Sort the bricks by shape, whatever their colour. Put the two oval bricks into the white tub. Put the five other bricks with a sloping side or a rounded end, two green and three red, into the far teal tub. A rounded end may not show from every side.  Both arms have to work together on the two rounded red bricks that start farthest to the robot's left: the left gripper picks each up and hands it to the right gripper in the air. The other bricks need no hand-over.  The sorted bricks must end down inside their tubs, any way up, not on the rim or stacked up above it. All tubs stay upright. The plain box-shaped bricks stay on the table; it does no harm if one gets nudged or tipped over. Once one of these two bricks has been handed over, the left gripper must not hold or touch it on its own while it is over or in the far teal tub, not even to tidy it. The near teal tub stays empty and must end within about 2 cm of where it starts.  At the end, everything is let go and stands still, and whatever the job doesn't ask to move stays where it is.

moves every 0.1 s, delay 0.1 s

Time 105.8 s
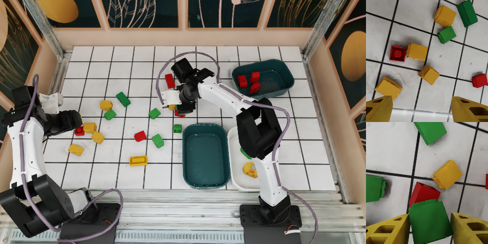C561 R496721391471593524483470594036 L403702359513588546595475521053

R533469528514512503490
R539470528514513502490
R532470526513511503490
R533470528514512502490
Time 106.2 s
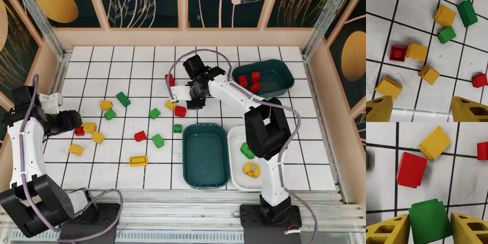C561 R506720395475592530491467594036 L403702359513588546595475521053

R534471527514512502490
R541471529514513502490
R533471525513511502490
R535469527514512502490
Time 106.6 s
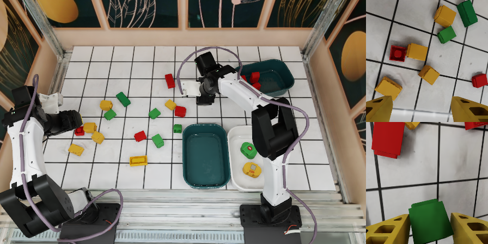C561 R516719400479591536499463593036 L403702359513588546595475521053

R535469526514512501490
R541469527515513501490
R535470524514511501490
R536470524514512501490
